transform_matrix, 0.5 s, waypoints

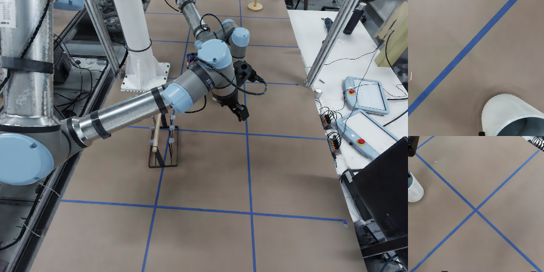R 487 -538 314, 25 24 -94, 70 -72 0, 87. L 508 -159 81, -5 0 -100, -73 -69 3, 5. Camera 413 -1071 916, -3 57 -82, 100 6 0
right matrix: 0.673 0.697 0.248 0.487 0.652 -0.718 0.244 -0.538 0.348 -0.002 -0.937 0.314; gripper: 0.087
left matrix: 0.686 -0.727 -0.045 0.508 -0.727 -0.686 -0.001 -0.159 -0.030 0.034 -0.999 0.081; gripper: 0.005

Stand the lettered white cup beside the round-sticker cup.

right matrix: 0.674 0.696 0.249 0.487 0.651 -0.718 0.245 -0.538 0.349 -0.003 -0.937 0.314; gripper: 0.088
left matrix: 0.686 -0.727 -0.046 0.508 -0.727 -0.686 -0.001 -0.160 -0.031 0.034 -0.999 0.082; gripper: 0.034
